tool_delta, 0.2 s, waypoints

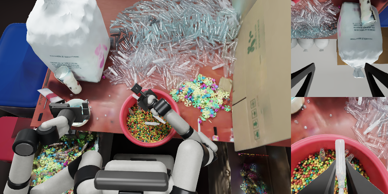R -42 1011 406, -48 79 38, 59 -3 81, 17. L -287 735 285, -1 60 80, -100 -2 0, 89. Camera 1182, -1 92 38, 100 1 0

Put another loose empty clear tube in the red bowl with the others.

R475487492510495493484 L500500500500500500500
